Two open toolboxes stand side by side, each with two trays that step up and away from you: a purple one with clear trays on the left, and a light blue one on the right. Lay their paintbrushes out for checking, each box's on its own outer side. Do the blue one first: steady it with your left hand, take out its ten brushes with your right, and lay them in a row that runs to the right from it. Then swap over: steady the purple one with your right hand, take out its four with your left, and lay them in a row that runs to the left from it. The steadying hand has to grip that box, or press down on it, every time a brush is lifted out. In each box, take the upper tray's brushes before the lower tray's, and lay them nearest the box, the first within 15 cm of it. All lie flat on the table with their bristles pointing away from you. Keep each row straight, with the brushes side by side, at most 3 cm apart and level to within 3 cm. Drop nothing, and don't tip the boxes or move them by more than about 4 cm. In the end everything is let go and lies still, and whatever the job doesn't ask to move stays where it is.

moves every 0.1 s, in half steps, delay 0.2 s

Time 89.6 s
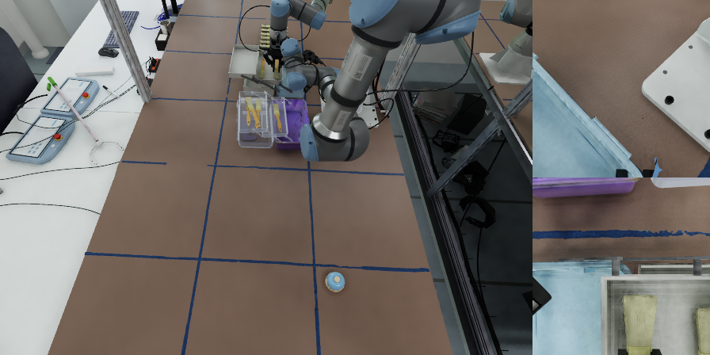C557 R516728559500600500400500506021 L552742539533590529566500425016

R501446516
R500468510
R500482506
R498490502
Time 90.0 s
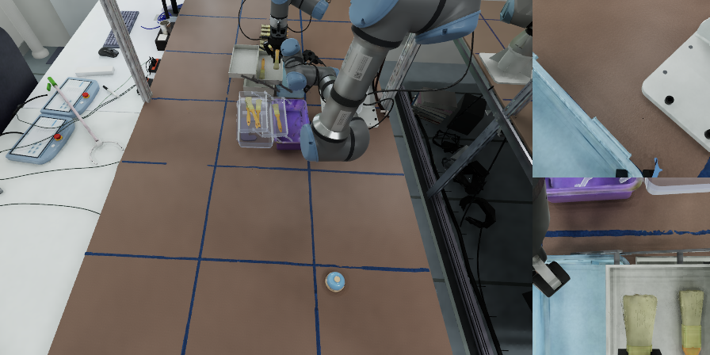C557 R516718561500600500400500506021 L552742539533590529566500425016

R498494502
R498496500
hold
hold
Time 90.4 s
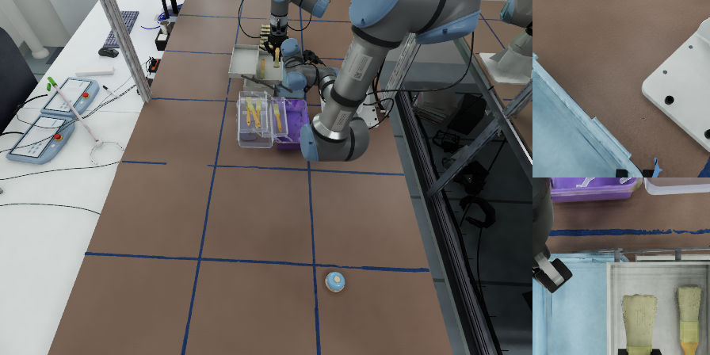C557 R516717562500600500400500506021 L552742539533590529566500425016

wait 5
R501500520500506500490
R500498540500512500490
R498494592502526500490
R496490638500540500490
R495488678500550500490
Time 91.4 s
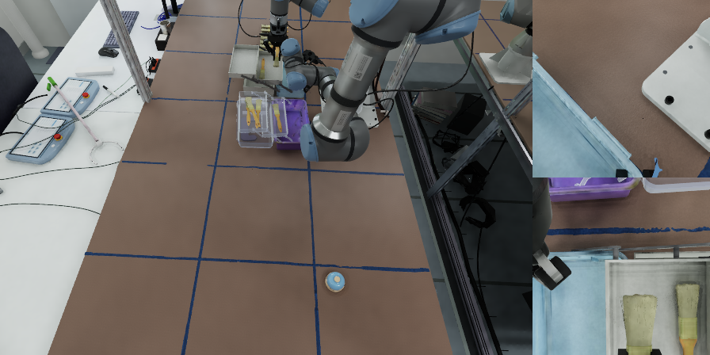C557 R516716564500600500400500508021 L552742539533590529566500425016

R496484704500558500490
R497484718500562500490
R497482726500566500490
R495488728500568500490
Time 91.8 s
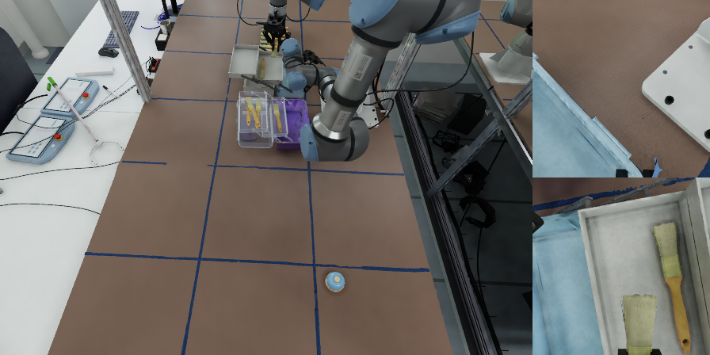C557 R515715586500600500404500530021 L552742539533590529566500425016

R495492730500568500490
R497504730500568500490
R497514730500568500490
R497530728500568500490
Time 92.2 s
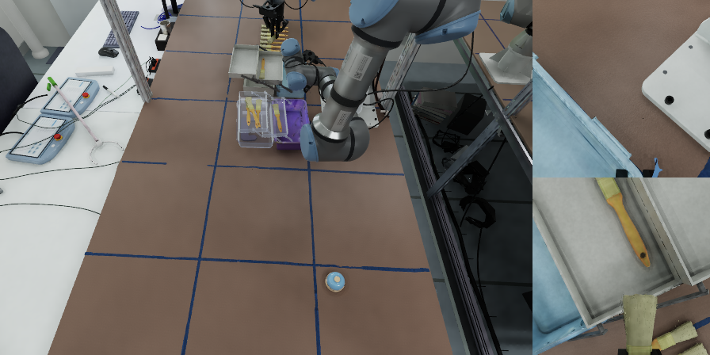C557 R514714610500600500415500552021 L552742539533590529566500425016

R497544726500568500490
R497556726500568498490
R497564726500568498490
R499568724500568500490
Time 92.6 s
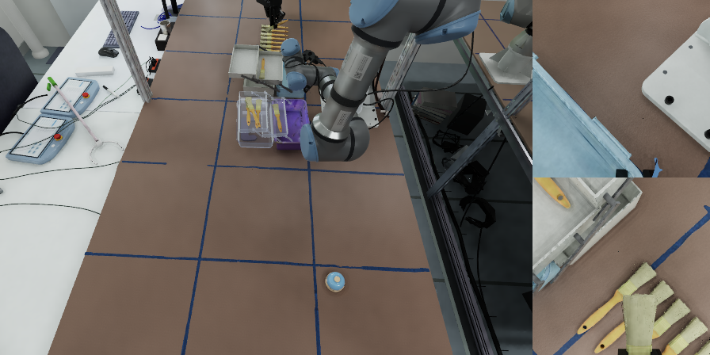C557 R513718641500600500435500576021 L552742539533590529566500425016

R499572724500568500490
R499572724500568500490
R499574724500568500490
R499574724500568500490
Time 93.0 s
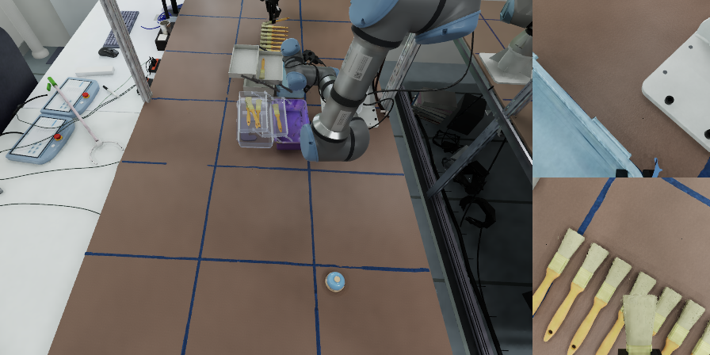C557 R512726667500600500459500591021 L552742539533590529566500425016

R499574724500568500490
R500578706500562500490
R502584688500556500490
R504592640500542500490
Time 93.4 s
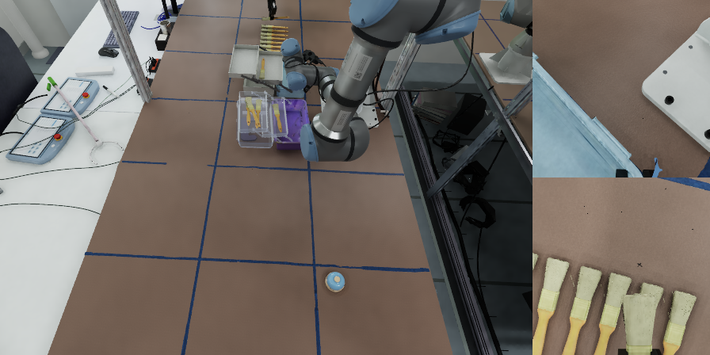C557 R512735694500600500486500599021 L552742539533590529566500425016

R502600596500528500490
R502584556500516500490
R501566530500510500490
R503546516
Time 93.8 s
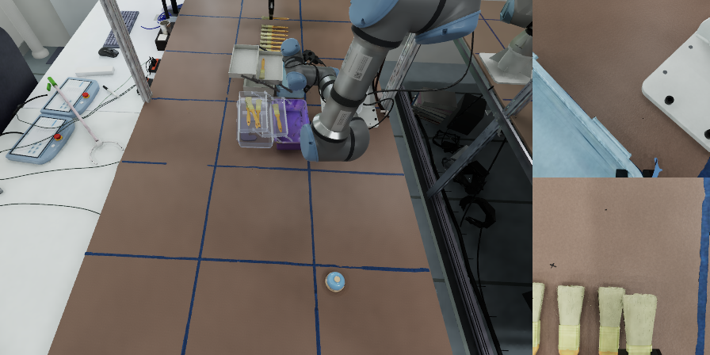C557 R512745709500600500501500600021 L552742539533590529566500425016

R502528508
R502518504500502498514
R502510502500500498511
R500506502500500500511
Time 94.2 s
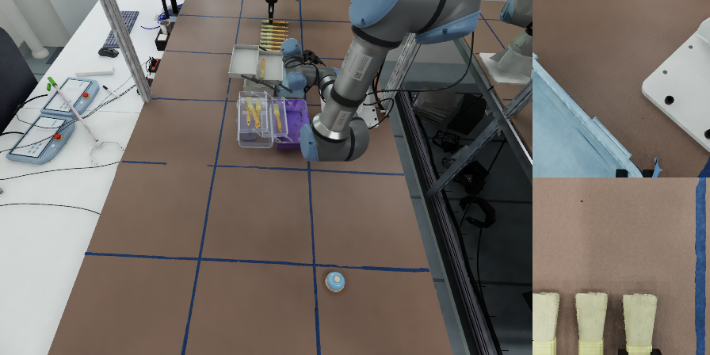C557 R512751711500600500504500600021 L552742539533590529566500425016

R502504500500500500511
R502502500500500500506
hold
hold
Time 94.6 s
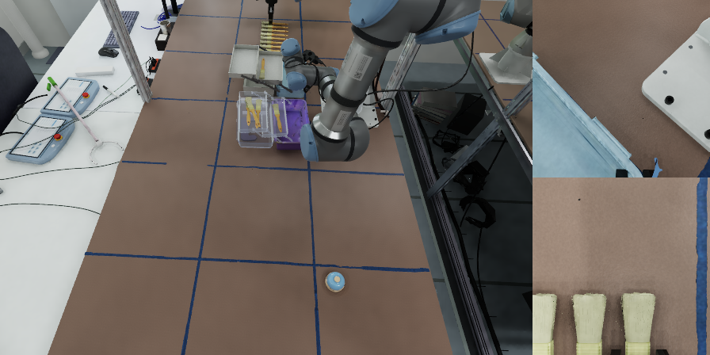C557 R512752711500600500504500600032 L552742539533590529566500425016

hold
R500482502
R500462502
R499432480500492502500
R496408458500486504500
R494404410500470508469
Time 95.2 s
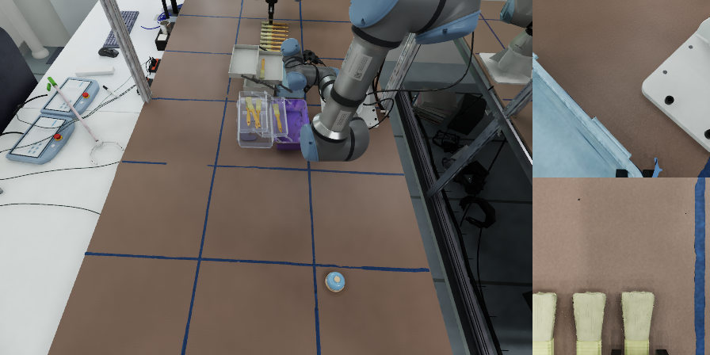C557 R512750712500600500504500600032 L552742539533590529566500425016

R491408370502458512469
R487414334503446514469
R486420310505438516490
R486422298505434518484
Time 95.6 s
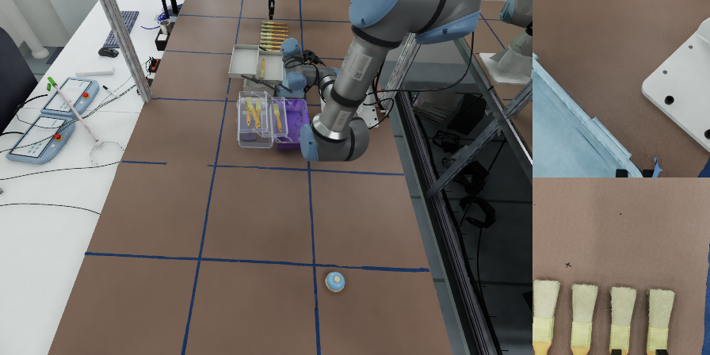C557 R511740703497600500494500600024 L552742539533590529566500425016

R488422292507432518500
R487422288509432520500
R487422288509430520500
R485424284511430520500
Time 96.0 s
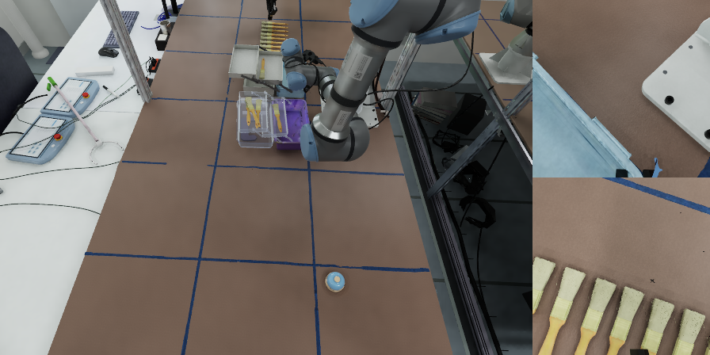C557 R509731679490599501468496595001 L552742539533590529566500425016

R485424284513430519500
R487430282515430519500
R487434282515430519500
R487448280517432519500
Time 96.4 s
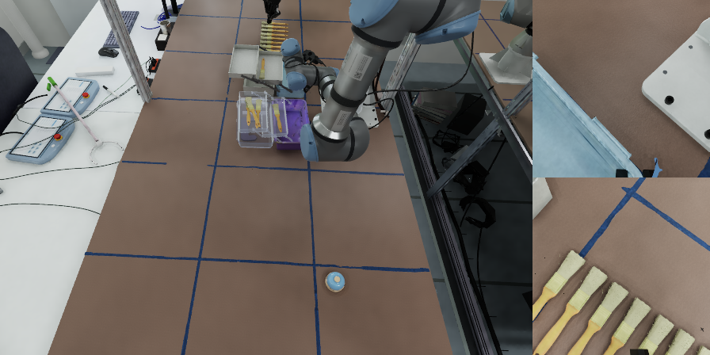C557 R507722654482598501443488581001 L552742539533590529566500425016

R487458278519432517500
R487476276521432517500
R487488274521432517500
R487502274523432519500
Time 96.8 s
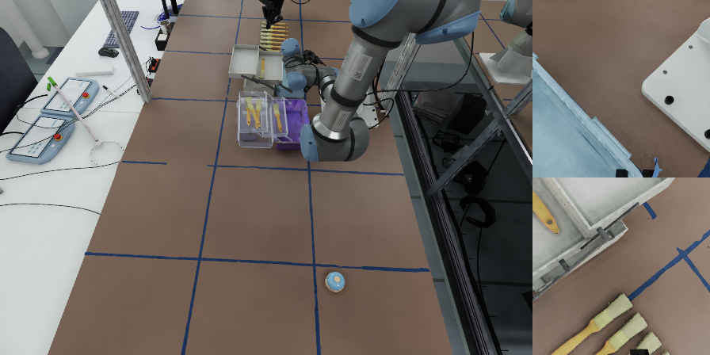C557 R505716624473596502422477558001 L552742539533590529566500425016

R487510274523432519500
R487518280525434519500
R487522284525436517500
R491518318523448515500
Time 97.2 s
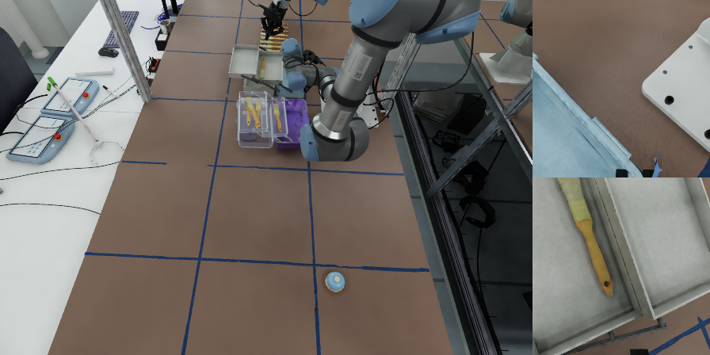C557 R503716597465594502411466531001 L552742539533590529566500425016

R492516352518458511500
R496510400512472508500
R498506440508484504500
R499502468504490502500
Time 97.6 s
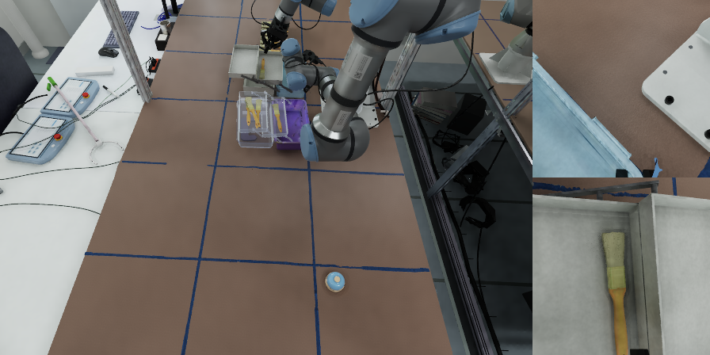C557 R502718578459591502409459511001 L552742539533590529566500425016

R499500484
R500500494
hold
hold
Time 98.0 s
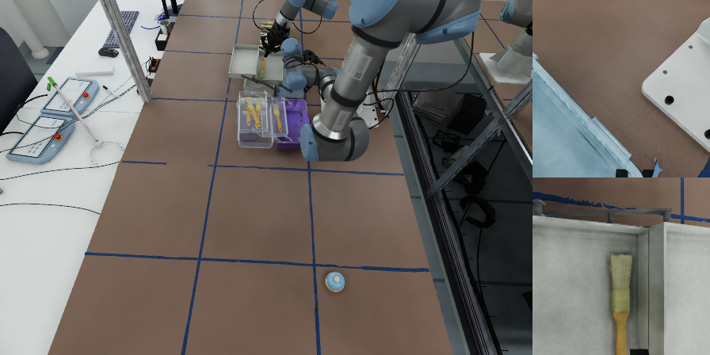C557 R502719573458591502409458505001 L552742539533590529566500425016

hold
hold
R490516500
R480532501
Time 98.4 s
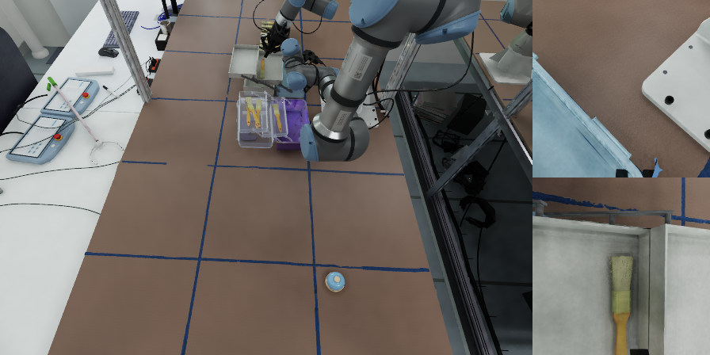C557 R502719572458591502409458504001 L552742539533590529566500425016

R464556501
R452574504
R456576504
R464572503
R476558503
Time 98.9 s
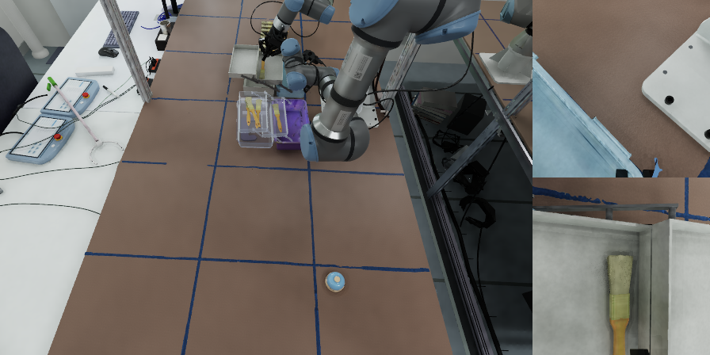C557 R499725572458591502409458504001 L552742539533590529566500425016

R486546503
R496530502500502492500
R504518500499502486500
R510510500499502478500
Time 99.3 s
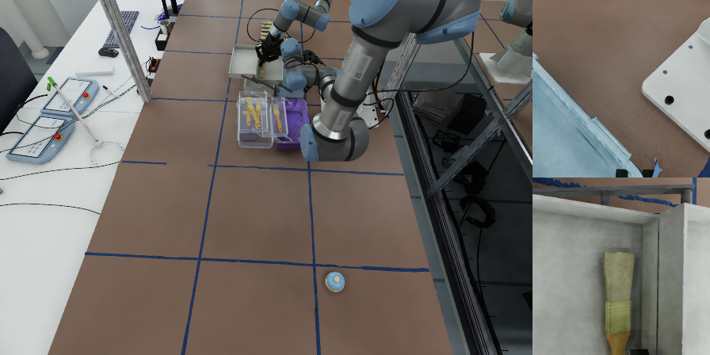C557 R496732573458591502409458504001 L552742539533590529566500425016

R514508501499500474500
R518508501499500472500
R520506503499500470500
R520506503501500470500
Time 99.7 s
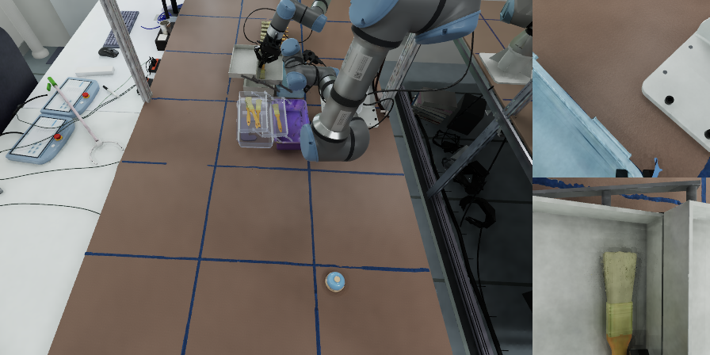C557 R496734572465594501407465504001 L552742539533590529566500425016

R520506503501500470500
R520504503501500470500
R516500501499502470500
R516500501499502470500
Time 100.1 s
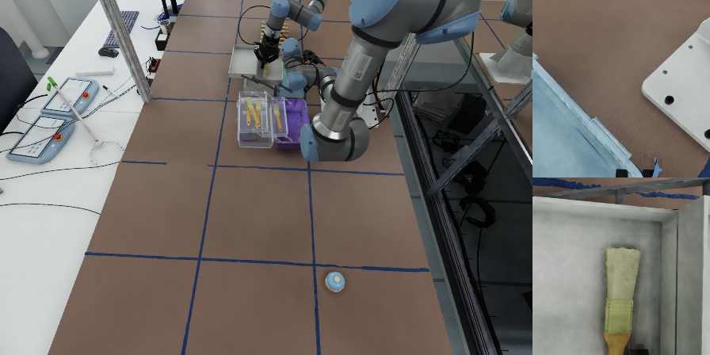C557 R499735572478598501403478504001 L552742539533590529566500425016

R516500499499502470500
R516500499499502472500
R516500499499500472500
R512478500497502478500
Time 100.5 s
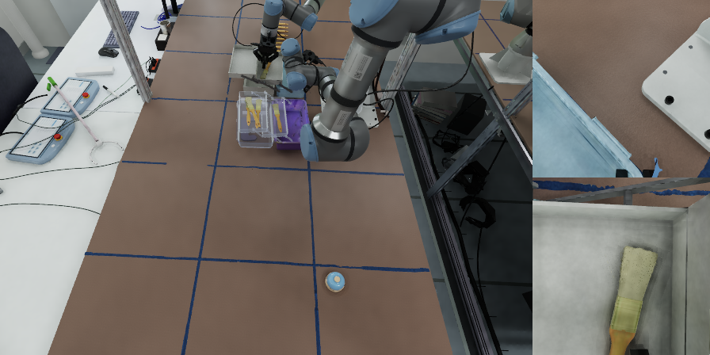C557 R501735572490600501401490505001 L552742539533590529566500425016

R508458500497502484500
R508442494498516490500
R509432486500528496500
R515428477500546498531
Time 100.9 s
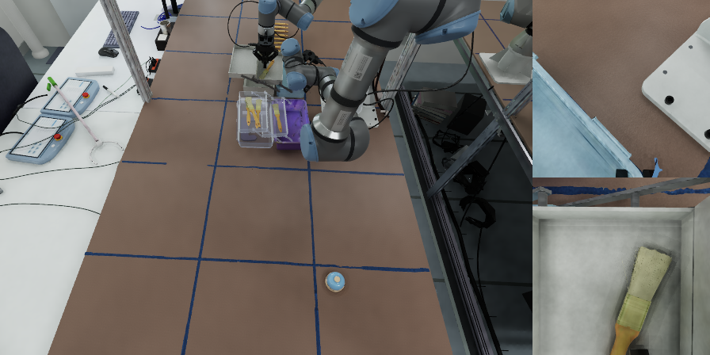C557 R502732572499600500400499505001 L552742539533590529566500425016

R519426469500562500531
R519434469500562500531
R517442471500558500531
R513460479500542500516
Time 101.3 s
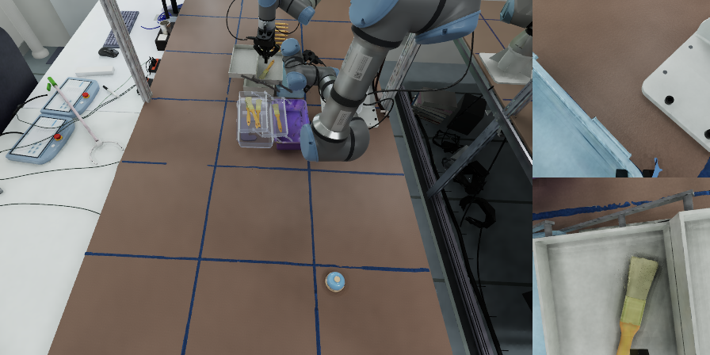C557 R504724570500600501403500525016 L552742539533590529566500425016

R509474486500528500500
R506486492498516500500
R504492496498508500500
R502496498
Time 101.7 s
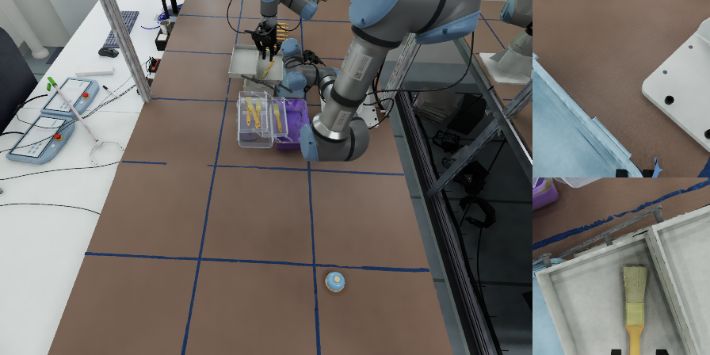C557 R506720567500600501409500541032 L552742539533590529566500425016

R502496498
hold
hold
hold
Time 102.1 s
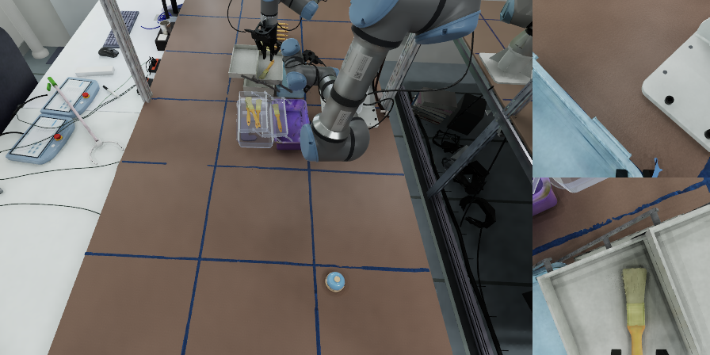C557 R506719567500600500409500542032 L552742539533590529566500425016

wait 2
R498514502502498502500
R498528502502496502500
R498552502502492502500
R500574502502490504500
R500580502500492502500
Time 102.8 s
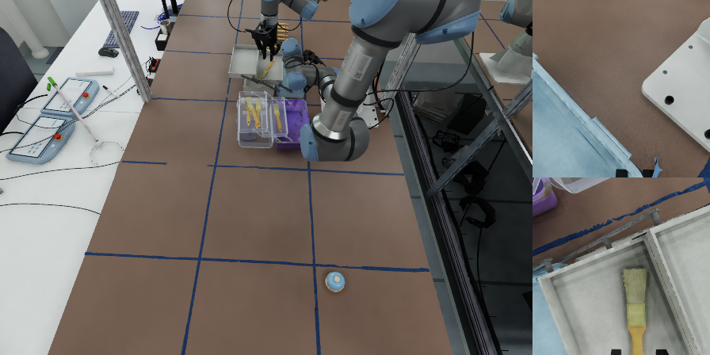C557 R506720567500600500409500542032 L552742539533590529566500425016

R500580502500494502500
R500568502
R500554500
R500540500
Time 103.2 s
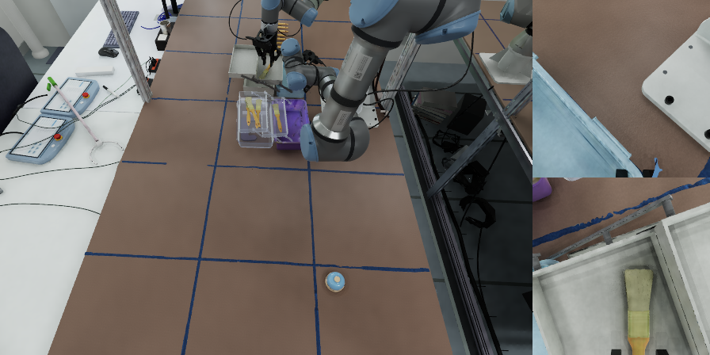C557 R506728567499600500408499539032 L552742539533590529566500425016

R500528500
R500518502
R500512502
R500508502502500498500
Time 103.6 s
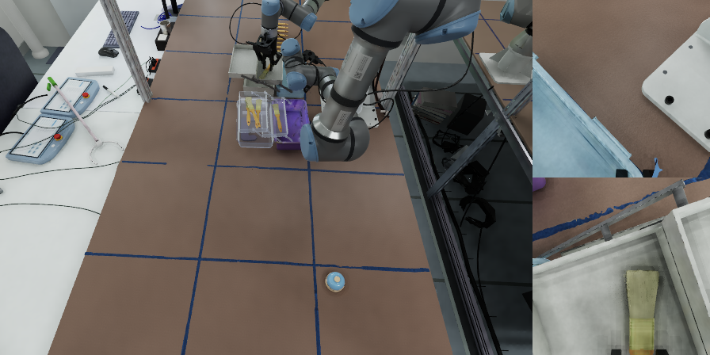C557 R506733567498600500408499538032 L552742539533590529566500425016

R502504502502500496500
hold
hold
R498500500500500498469
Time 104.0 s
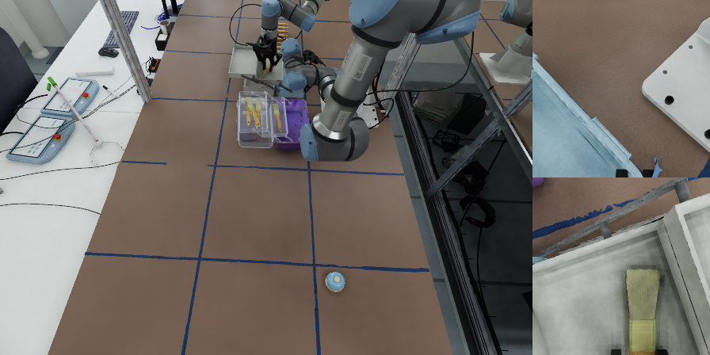C557 R506735567499600500408499538032 L552742539533590529566500425016

R498500500500500500469
R498500500500500500469
hold
R500480500500500500480
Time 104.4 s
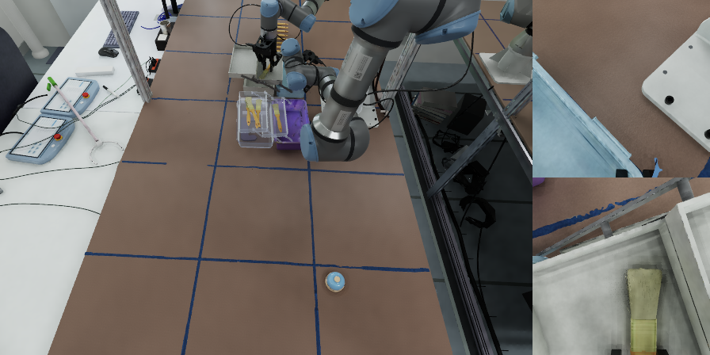C557 R506735567500600501408500538021 L552742539533590529566500425016

R500462500500500500480
R500428506498500500480
R500400510
R501394518
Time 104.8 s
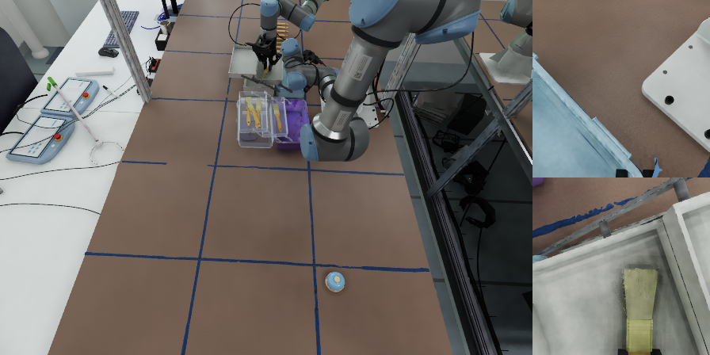C557 R506733567501600501408500538021 L552742539533590529566500425016

R503396526
R503424522
R503450516
R502472510
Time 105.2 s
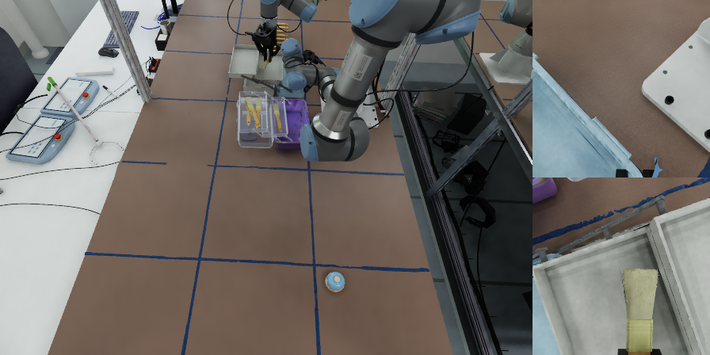C557 R506721569500600500408500538021 L552742539533590529566500425016

R502486506
R502492504
R502496502
hold
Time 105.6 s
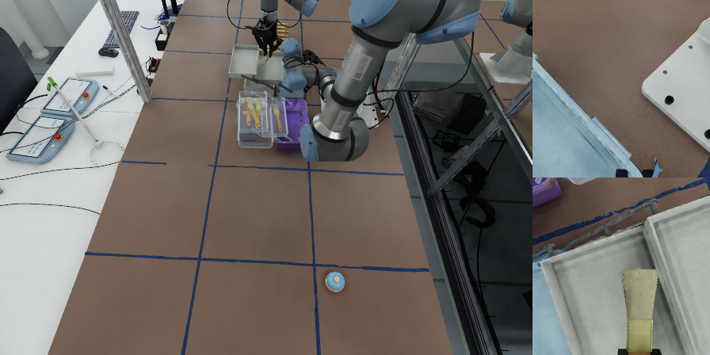C557 R506717571500600500408500538021 L552742539533590529566500425016

hold
hold
hold
hold
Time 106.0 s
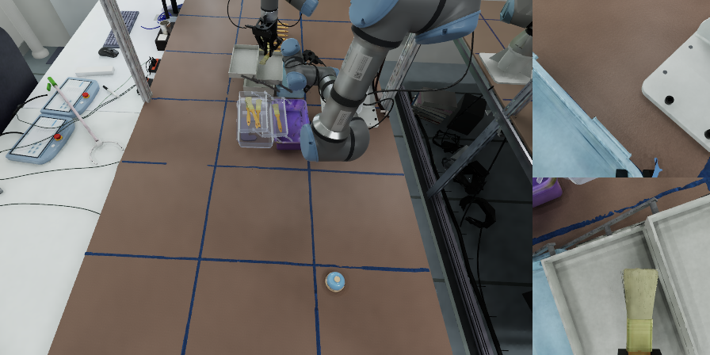C557 R506716571500600500408500538021 L552742539533590529566500425016

R501500520500506500490
R504498540500510500490
R506492592500522500490
R510488636500532500490
R513484676500540500490
R516482702500546500490
R519484717500550500490
